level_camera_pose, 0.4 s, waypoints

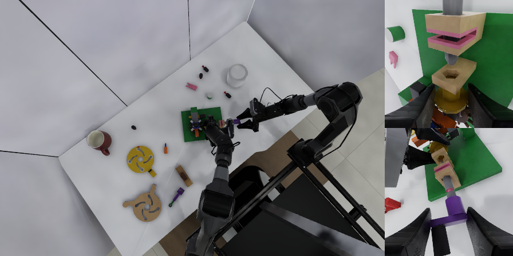R 220 960 222, -80 58 -18, 8 39 92, 44. L 66 973 207, -28 81 52, 12 56 -82, 39. Camera 1022, 0 98 20, 100 0 0
R555740305420558482508539592044 L516743302472581552512556418039

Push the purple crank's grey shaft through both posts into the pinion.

R554740305420557482509541591038 L516743302472581552512556418028
